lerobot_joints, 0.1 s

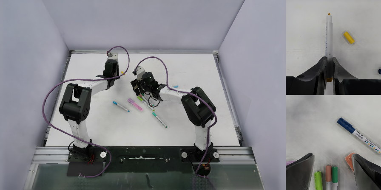R joints 39 114 71 10 1 -2, 409 34 69, 64 53 -55, 64 -77 1, 60. L joints -18 110 69 7 -16 -11, 501 192 86, 84 3 -55, 3 -100 0, 11. Camera -164 13 954, 50 -1 -87, 0 -100 1
{"right_j1.pos": 39.2, "right_j2.pos": 114.4, "right_j3.pos": 70.7, "right_j4.pos": 10.2, "right_j5.pos": 0.5, "right_j6.pos": -1.9, "right_grip.pos": 65, "left_j1.pos": -17.6, "left_j2.pos": 110.4, "left_j3.pos": 68.5, "left_j4.pos": 6.7, "left_j5.pos": -15.8, "left_j6.pos": -10.6, "left_grip.pos": 12}

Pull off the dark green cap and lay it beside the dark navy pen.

{"right_j1.pos": 38.9, "right_j2.pos": 107.8, "right_j3.pos": 64.5, "right_j4.pos": 9.7, "right_j5.pos": 1.4, "right_j6.pos": -1.0, "right_grip.pos": 65, "left_j1.pos": -17.4, "left_j2.pos": 117.7, "left_j3.pos": 81.0, "left_j4.pos": 1.5, "left_j5.pos": -15.3, "left_j6.pos": -10.5, "left_grip.pos": 0}
